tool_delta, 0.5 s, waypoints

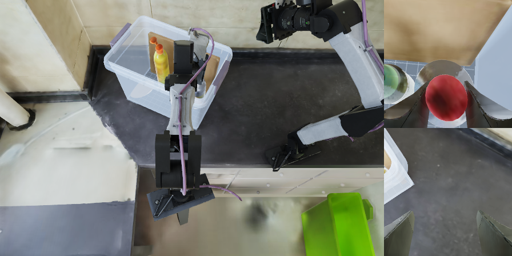R 246 556 610, -41 62 67, 86 1 51, 56. L 36 707 571, 32 53 78, 94 -4 -35, 29. Camera 895, 2 90 44, 100 -2 0

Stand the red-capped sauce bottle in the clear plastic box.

R500500500500500500501 L493500504499498499523
